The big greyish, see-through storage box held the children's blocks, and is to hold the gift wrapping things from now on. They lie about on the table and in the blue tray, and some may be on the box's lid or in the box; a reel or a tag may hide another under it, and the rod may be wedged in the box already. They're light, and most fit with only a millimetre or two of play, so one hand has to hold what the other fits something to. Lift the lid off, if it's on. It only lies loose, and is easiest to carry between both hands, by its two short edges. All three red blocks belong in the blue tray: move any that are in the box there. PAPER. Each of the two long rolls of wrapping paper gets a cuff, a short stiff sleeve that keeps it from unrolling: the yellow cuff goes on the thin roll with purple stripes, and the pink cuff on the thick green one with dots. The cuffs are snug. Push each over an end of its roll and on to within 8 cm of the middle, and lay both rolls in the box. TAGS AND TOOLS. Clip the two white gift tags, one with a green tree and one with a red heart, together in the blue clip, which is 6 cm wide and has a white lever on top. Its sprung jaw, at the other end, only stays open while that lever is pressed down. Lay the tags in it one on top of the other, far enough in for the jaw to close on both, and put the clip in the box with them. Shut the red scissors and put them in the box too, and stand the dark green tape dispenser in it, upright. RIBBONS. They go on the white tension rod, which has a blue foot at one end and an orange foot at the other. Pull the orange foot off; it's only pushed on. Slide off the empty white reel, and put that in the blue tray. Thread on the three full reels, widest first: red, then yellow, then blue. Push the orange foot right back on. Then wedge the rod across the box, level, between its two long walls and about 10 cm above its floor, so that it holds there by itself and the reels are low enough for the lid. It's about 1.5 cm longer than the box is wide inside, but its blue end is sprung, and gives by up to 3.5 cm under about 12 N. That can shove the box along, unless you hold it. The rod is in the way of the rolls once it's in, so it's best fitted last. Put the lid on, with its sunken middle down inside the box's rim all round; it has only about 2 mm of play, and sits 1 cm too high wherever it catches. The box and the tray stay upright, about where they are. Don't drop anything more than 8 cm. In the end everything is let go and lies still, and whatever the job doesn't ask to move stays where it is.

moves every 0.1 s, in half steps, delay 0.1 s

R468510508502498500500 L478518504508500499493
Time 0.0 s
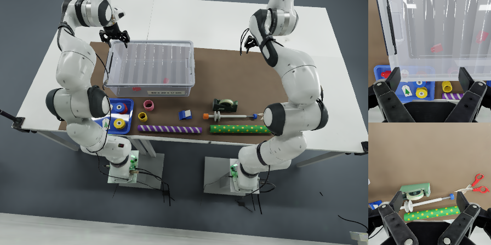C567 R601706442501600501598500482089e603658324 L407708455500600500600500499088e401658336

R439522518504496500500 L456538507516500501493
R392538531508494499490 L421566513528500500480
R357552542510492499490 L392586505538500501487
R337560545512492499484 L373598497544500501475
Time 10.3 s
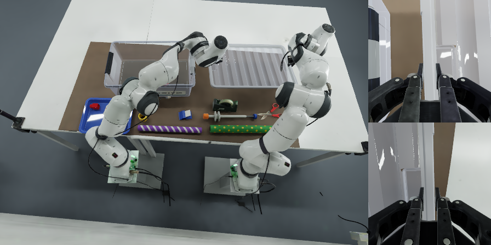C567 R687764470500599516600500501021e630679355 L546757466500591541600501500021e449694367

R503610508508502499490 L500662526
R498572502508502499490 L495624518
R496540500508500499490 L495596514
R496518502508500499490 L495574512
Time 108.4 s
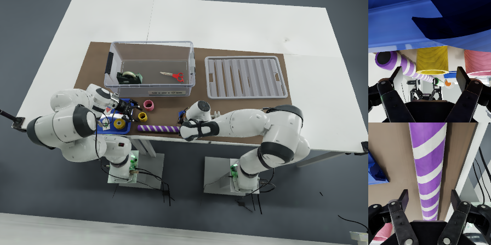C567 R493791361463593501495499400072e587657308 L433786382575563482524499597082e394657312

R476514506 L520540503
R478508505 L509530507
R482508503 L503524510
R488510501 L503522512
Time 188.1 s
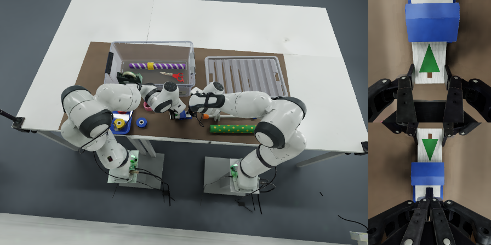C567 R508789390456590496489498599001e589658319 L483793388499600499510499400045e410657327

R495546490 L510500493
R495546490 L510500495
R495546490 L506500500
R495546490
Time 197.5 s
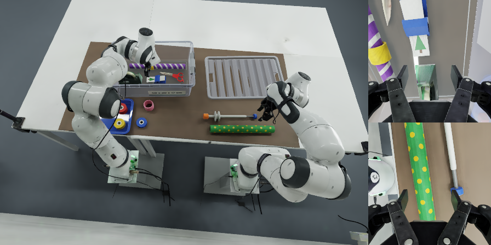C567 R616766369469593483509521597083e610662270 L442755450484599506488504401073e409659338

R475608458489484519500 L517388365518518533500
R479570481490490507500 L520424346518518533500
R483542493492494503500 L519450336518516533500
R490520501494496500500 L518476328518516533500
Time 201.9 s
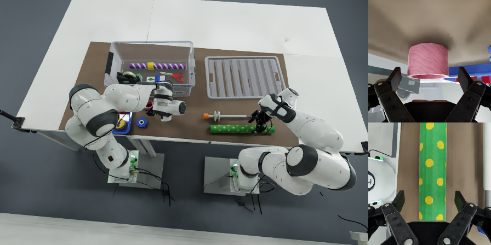C567 R609787361463590476499525597084e615660278 L440788405435565539449501414086e415658330

R496532502 L483530515
R500522506 L497518510
R503516508 L503512508
R503516508 L503508508
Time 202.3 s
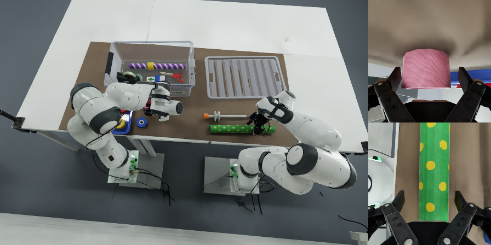C567 R608789360463590476500525597084e615659279 L437791406434565538450500414086e416659332

R502514506 L503506508
R502512504 L505504508
R502506504 L504502506
R502500504500498500460 L504500502500500502460
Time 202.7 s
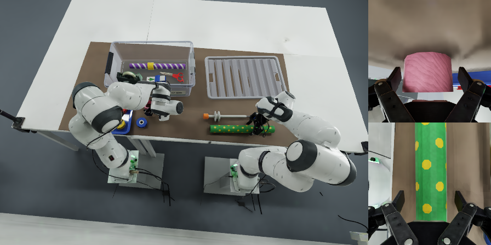C567 R608791361463590476502526596084e615659282 L437792407434565538450500413086e418659333

R502496504502498500460 L502498500500500502460
R502494504502498500460 L500498498500500502460
R500494502502498500460 L498496498500500502460
R500494500500500500460 L496496498500500502460
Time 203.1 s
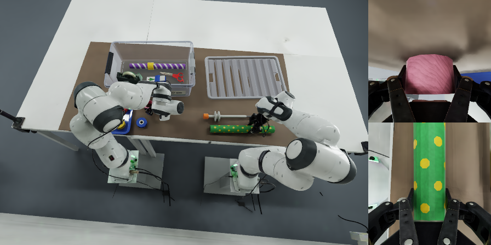C567 R608791361463590476501526597051e615658283 L438792407434564538450500413066e418660334

R500496500500500500460 L496496498500500502460
R500496500500500500460 L496496498500500502460
R500496500 L496496498
R500496498 L496496498
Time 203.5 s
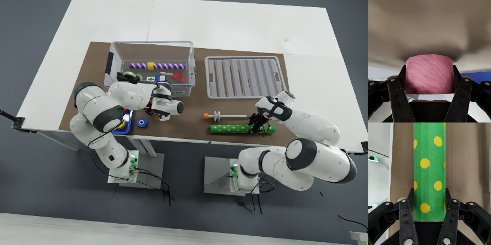C567 R609791361463590476501526597051e615658283 L438792407433564538450500413066e418660334

R500496498
R498496498
R498496498
R498496498
hold
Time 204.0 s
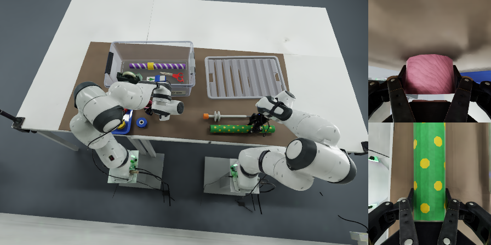C567 R609791361463590476501526597051e615658283 L438792407433564538450500413066e418660334

hold
hold
R500468504 L500468494496500496490
R503436508 L501438490494500494490
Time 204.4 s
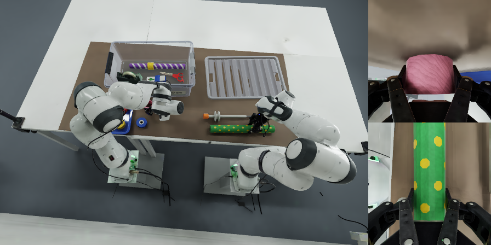C567 R608791361463590475500527596051e615659282 L438792407433564538450500413066e417659332

R513398537506502500490 L503410462477496480490
R525372566512504499490 L505390431461492465490
R520362591516506499490 L512388415448490449490
R507364604516506499490 L512392415444490442490
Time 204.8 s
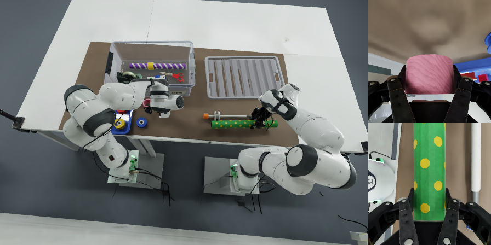C567 R610774369462590479498522598051e615660277 L439780402438574526453492412066e407657326

R461380601516506499490 L523406428441490436490
R418396596514504499490 L538420445441490434490
R379418580512502497490 L560426468443492434490
R358432568512502497490 L579428489443492436490
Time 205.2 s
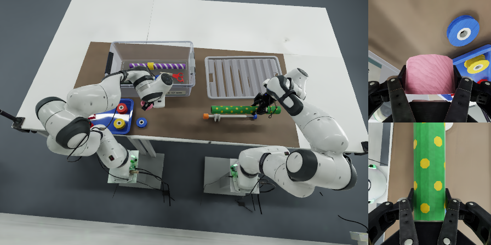C567 R602756383462592488498513599051e615660276 L442767394463593499455481413066e391657316

R350440560512504499490 L595426506444492438490
R350444560514506499490 L606424519444492438490
R358446560516506499490 L612426532446494438490
R364448559514508499490 L617428544446494440490
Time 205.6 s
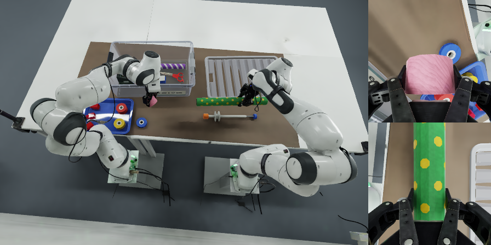C567 R578746391462592493497506600051e615660278 L454755393494596472451473417066e390657320

R387458554512508501490 L622430550446494440490
R409470550508508501490 L626430555448494441490
R447490542504506500490 L628438555454494447490
R474504536500508500490 L628444553461496453490
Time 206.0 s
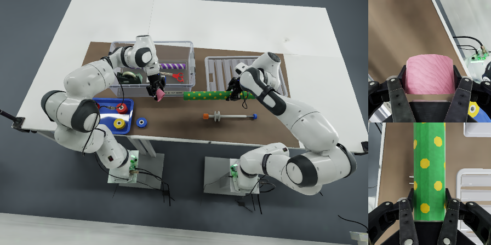C567 R562738395462593499497500600051e615659279 L469745397522582448447465423066e400657330

R492512531500508500490 L617464544476498468490
R498512528498508500490 L607478535489500479490
R498512524500508500490 L576486525495500486490
R498510524500508500490 L551486517497500488490
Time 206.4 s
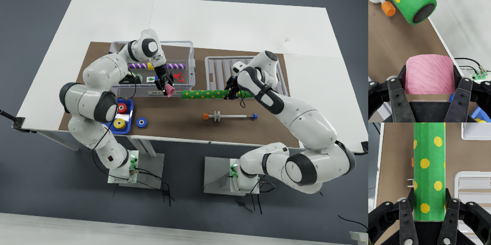C567 R561739396463593500497500600051e614659281 L482742401530574440444463426066e411659338

R497510520498506500490 L531482512499500488490
R499508514 L523482512499498488490
R499504508 L521482511499498488490
R500500504 L521484511499498488490
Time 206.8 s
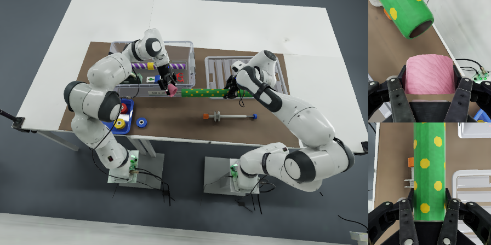C567 R561740399463593500500500600051e613658283 L484742402530574440443463426066e413660340

L515488511499498490490
R500496496 L509494509499500492490
R500496496 L502498506
R500498496 L500502504
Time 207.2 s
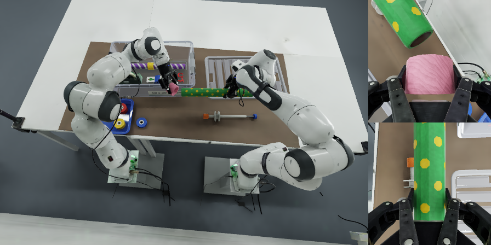C567 R561740400463593500500501600051e613658284 L486740403534572440442466426066e413660340

R502498496 L500504502
R502498496
R502498496
R502498496
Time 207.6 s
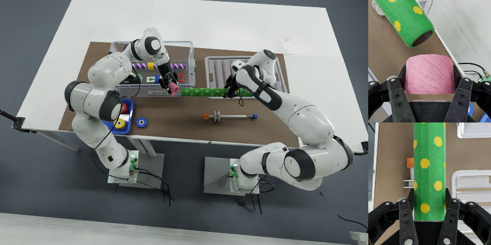C567 R561740400463593500500501600051e613658284 L486740403534572439442466426066e414660340

R502498496
R502498496
R502498496
R502498496
R502500496
R502500496
R502502494
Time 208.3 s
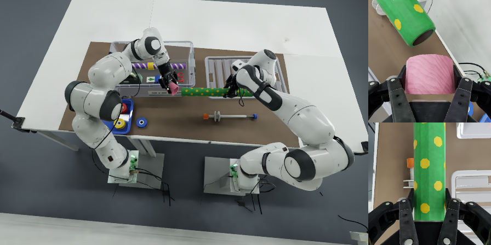C567 R561739400462593500500500600051e613658283 L486740403534572439442466426066e414660340

R502504494
R502504496
R502504496
hold
hold
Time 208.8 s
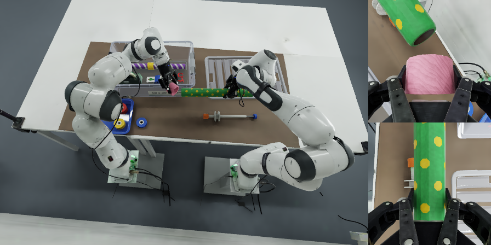C567 R561740399462593500500501600051e614658283 L486740403534572439442466426066e414660340

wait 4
L512494497
L522490495500498500490
L532488494
L538490495
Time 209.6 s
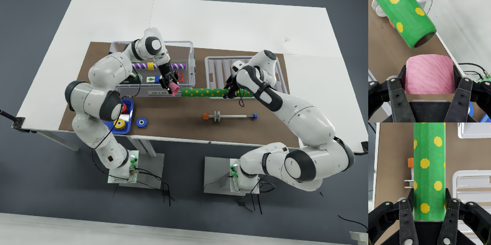C567 R561740399462593500500500600051e614658283 L488739402534572439441466427066e414660340

L540492499
L542498503500494504490
L533502508500494506490
L525506510500494506490
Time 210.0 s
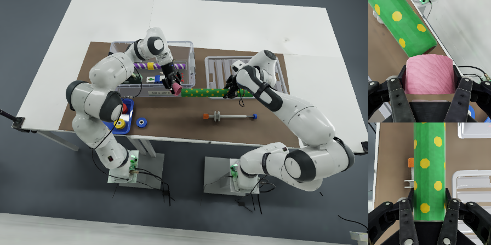C567 R561740399462593500500500600051e614658283 L492738401535571439440466427066e415660340

L520508503500494504490
L520508495500496504490
L519508485500496504490
L519508479500494504490
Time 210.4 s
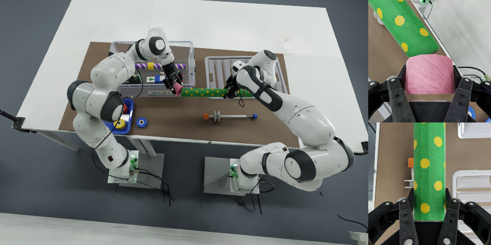C567 R561740398462593499500501600051e614658283 L493738400534571439440466427066e415661340

L523508478500494504490
R500500504 L526506476502494504490
R500500504 L529504478
R500498504 L529502480
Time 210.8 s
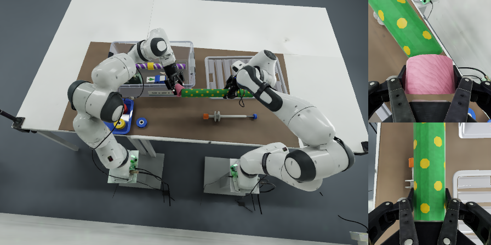C567 R561740398462593499500501600051e614658283 L496739399534572439441466427066e416661340

R500498506 L523500480
R500498506 L517500483
R500498506 L515498481498484500490
R500498506 L517498481498472500490
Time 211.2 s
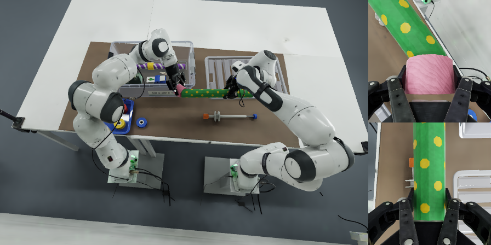C567 R561740398462593499500501600051e614658283 L497739399534572440442466426066e415660339

R500498506 L517500479498462500490
L514496475500458500490
L514496473500454498490
R496498500 L516496471500454498490
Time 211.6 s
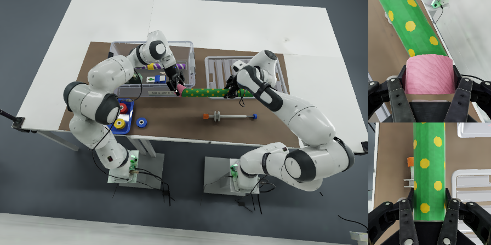C567 R562740399463593500500500600051e614658283 L498739400543573446455465417066e410659336

R494498500 L518496471500452498490
R494498498 L522494472498454498490
R494498498 L526494472498454496490
R494500496 L521496479498454498490
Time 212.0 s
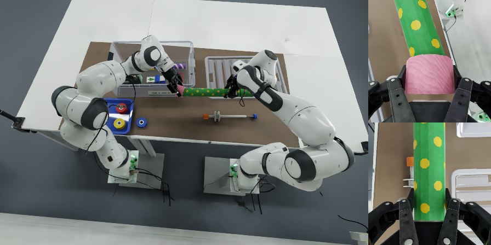C567 R562740399463593500501500600051e614658283 L499739399553573457473466410066e402657330

R494500496 L523494480498452496490
R494500496 L525494482500452496490
R494500496 L531494484500460496490
R494500496 L533494486500468498490
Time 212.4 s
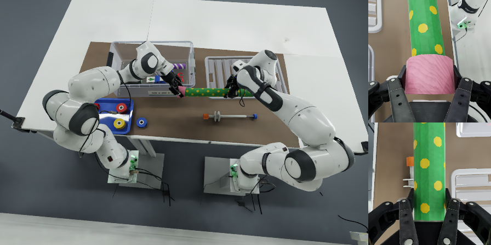C567 R562740399463593501501500600051e614658283 L502739399561573469492466406066e397657325

R496500496 L537494489500480498490
R496500496 L542494493498486498490
R498500498 L534494494498492498490
L526496494498494498490
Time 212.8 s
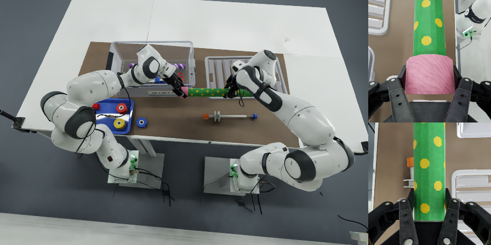C567 R561740399463593500500500600051e614658283 L506739398563573473498466406066e395656324

L520498497500494500490
L518500499500494500490
L518500499
L516500499
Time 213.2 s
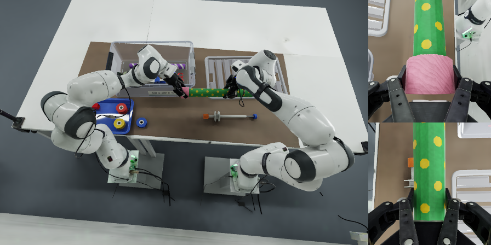C567 R561740399463593500500500600051e614658283 L506739398563572473499466406066e395656324

L514500499
L508502497
hold
hold
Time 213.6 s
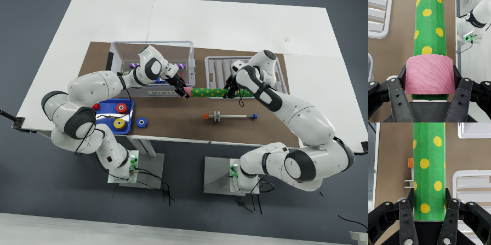C567 R561740399463593500500500600051e614658283 L508738398564573474501466406066e395656324

L496504500
L496504500
L496504500
L496504500
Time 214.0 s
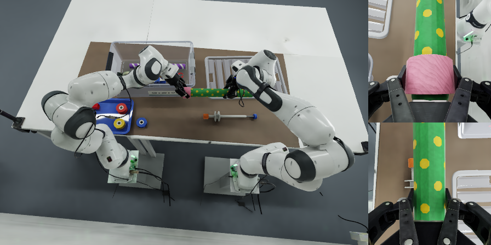C567 R561740399463593500500501600051e614658283 L508738398564572474501466406066e396656324

L496504500
L496502500
L496502500
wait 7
L522502498
L548502499
L574500499
L600498501
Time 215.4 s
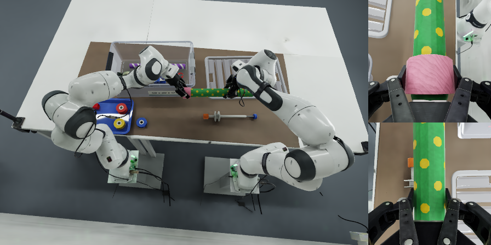C567 R561740399462593499500500600051e614658283 L510739397564572474501466406066e398657325

R496500498 L616496502
R496500498 L624494501
R496500498 L625492503
R496500498 L627490503
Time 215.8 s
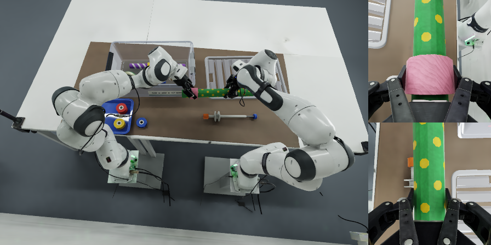C567 R561740399462593499500500600051e614658283 L522740397563573474500466406066e405657328

R496500498 L618488502
R496502498 L612488502
R496502498 L586488502
R496502498 L562486502
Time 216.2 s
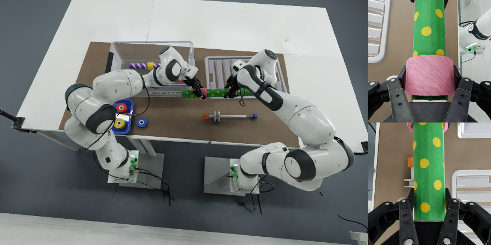C567 R561740399462593499500500600051e614658283 L534741398563573474500466406066e413658331

L542486501
L532484500
L530484498
L526486498
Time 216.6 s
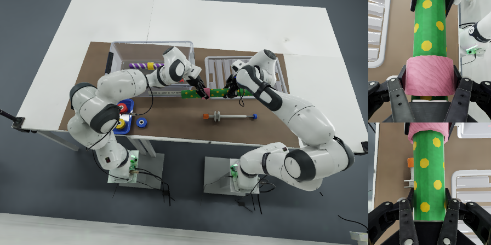C567 R561740399463593500500500600051e613658283 L537741398563573474500466406066e416659332

L520486501
R504502498 L512488501
R504502498 L504490500
R504502498 L498492500
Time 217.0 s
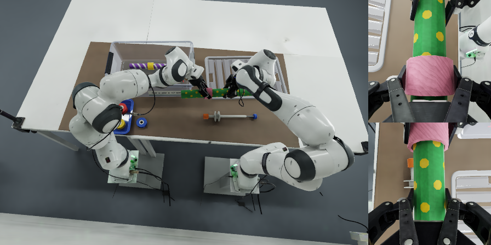C567 R560739399463593500500500600051e613658283 L540740398563573474501466406066e418659333

R504504498 L496492500
R504504498 L496494500
R504504498 L496494498
R504504498 L496496498
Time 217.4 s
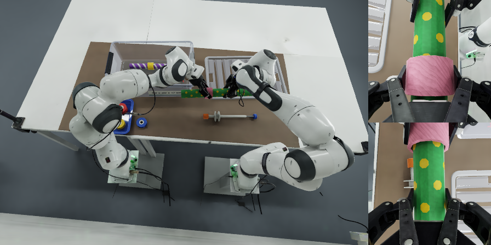C567 R561739399463593500500500600051e613658283 L540739398564573474501466406066e418659333

R502504498 L494496498
R502504498 L494498498
R502504498 L494498498
R502504498 L494498498
R502502498 L494498498
L494498498
L494498498
L494498498
L494498498
L494500498
L496500498
L496500498
L496500498500500500522
L496500498500500500522
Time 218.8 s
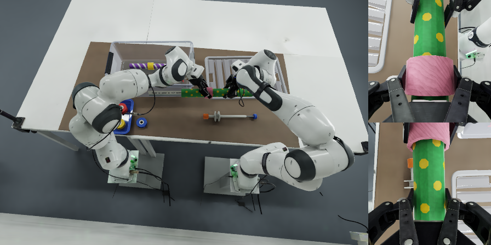C567 R561740399462593500500501600051e614658283 L540739398564572474501466406066e417659333

L496500498500500500522
L496502498500500500518
R502494504 L498512500498500502506
R500490506 L500520500
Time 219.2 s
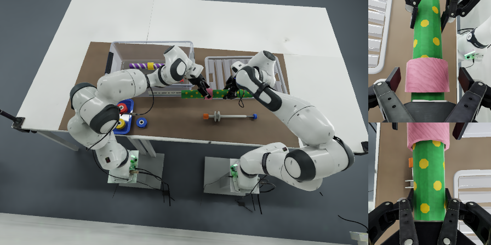C567 R561741398463593499500501600051e614658283 L539736397565572474500466406087e416659332

R500490506 L502520504
R502490504 L504514506
R502490502 L507510508
R502492502 L507508508
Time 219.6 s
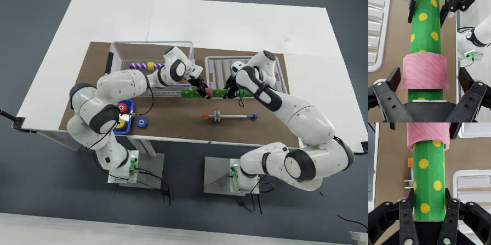C567 R561740399462593500500501600051e614658283 L539738397564572474501465406087e416659332

R502494500 L507506508
R502498498 L507502508
R502500496 L499470512502500502500
R502500496 L489438513504502506500
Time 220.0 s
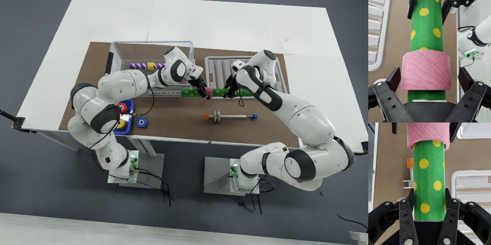C567 R561740399462593500500500600051e614658283 L539739397564572474501465406087e416659332

R502500496 L465412514507502510500
R502500496 L439400512509504515500
L388414506511502517495
L347434496511502517495
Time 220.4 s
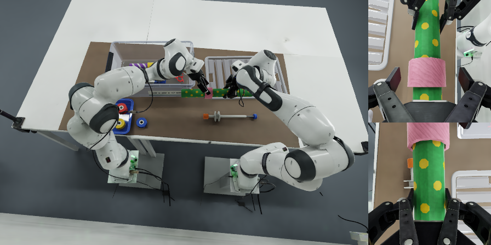C567 R561740399462593500500500600051e614658283 L535727401560576475502467405087e412658331

L317456491511502519491
L300472482511504519495
L296486476511504521492
L298492474511504521495
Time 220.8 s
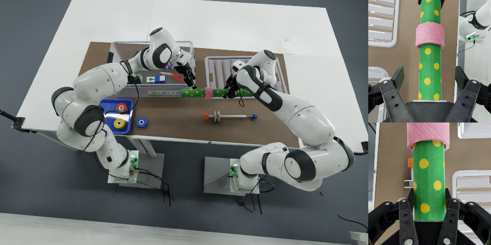C567 R561740399462593500500500600051e614658283 L510721403552582478503472404078e399657325

R477488512 L300500474514504523492
R451476521498500502490 L304504473514504523495
R403478541496500502490 L306510475516504525492
R356486560492502503490 L308512475516504525495
